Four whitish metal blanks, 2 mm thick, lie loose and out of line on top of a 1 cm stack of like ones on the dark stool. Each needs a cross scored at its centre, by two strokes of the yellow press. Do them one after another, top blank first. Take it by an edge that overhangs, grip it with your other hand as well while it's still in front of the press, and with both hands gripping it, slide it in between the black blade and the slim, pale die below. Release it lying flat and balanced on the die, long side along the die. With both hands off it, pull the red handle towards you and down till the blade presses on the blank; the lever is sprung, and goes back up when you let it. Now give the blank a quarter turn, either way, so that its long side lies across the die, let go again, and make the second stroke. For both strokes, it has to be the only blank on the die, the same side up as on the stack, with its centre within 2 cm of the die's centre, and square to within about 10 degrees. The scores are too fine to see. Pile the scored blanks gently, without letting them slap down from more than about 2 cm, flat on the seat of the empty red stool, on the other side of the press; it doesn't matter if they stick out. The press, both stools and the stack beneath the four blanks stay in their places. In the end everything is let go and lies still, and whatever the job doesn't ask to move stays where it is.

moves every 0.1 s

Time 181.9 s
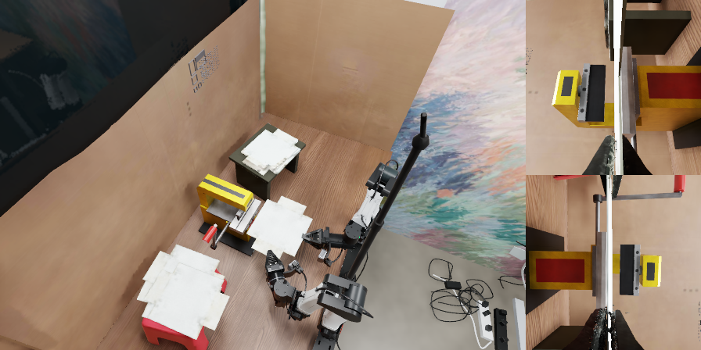C552 R540791397401499512501400499002 L508793382478501598502600500002

R469496507500496501499 L463497514501497502498
R464496509500497501499 L458496516501497502498
R460495510500496501499 L455494518501497502498
R459495510500496501499 L454493518501496503498
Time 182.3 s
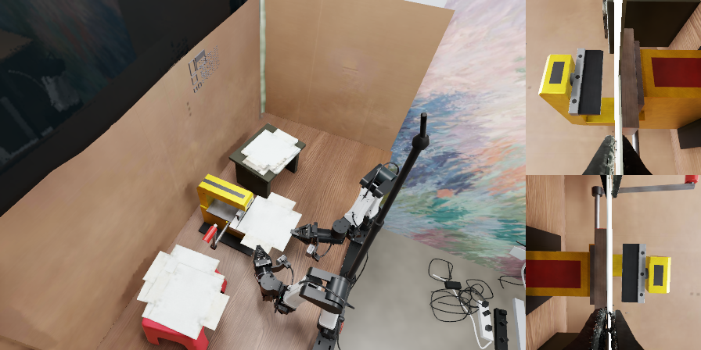C552 R529792402401500512500400499002 L496793388479501598503600500002

R467495507500496501499 L462493514501496503498
R466495507500496501499 L461494515501496503498
R463495508500496501499 L458493517501496503498
R466495506500496501499 L461493515501496503498
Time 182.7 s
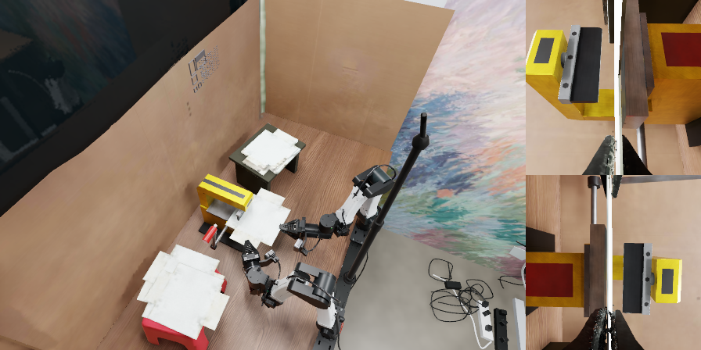C552 R519791407401500512500400499002 L487793393478501598503600500002

R467496506500496501499 L462494514501496503498
R465497507500497501499 L460496515500496503498
R469501506 L463499513500497502498
R475504504499498501499 L470501510501497502498
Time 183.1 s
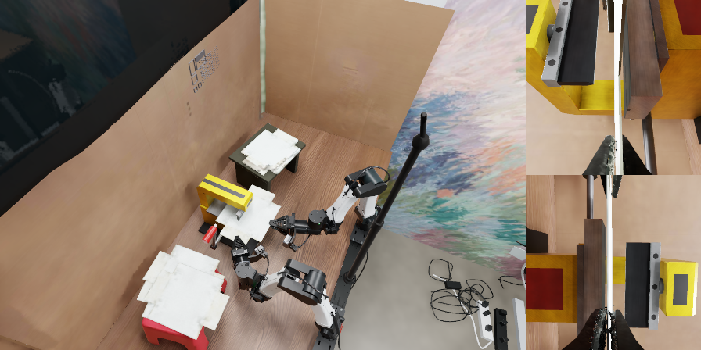C552 R508792412401500512500400499002 L476794398478501598503600500002

R484507500 L479504506501496502498
R488509498499498500499 L483504503501496502498
R492504497499498500540 L487500502501496502540
R493502497499499500540 L488499502501497502540
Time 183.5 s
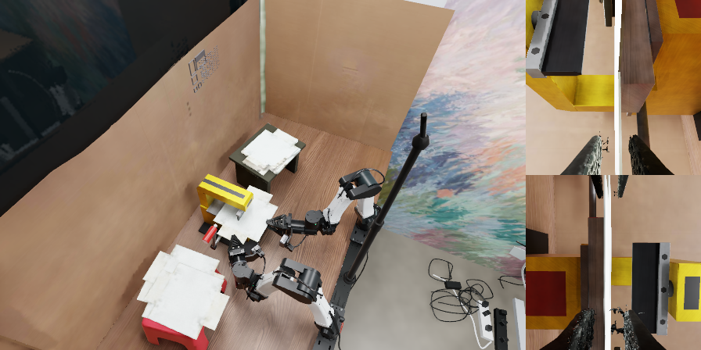C552 R506793413401498512502400500029 L473796399477501597502600500030

R495503497499499499540 L491499501501497502540
R497507497500499498524 L493499501501499501523
R506508498 L498498492501499501513
R515509498500500497493 L501499483
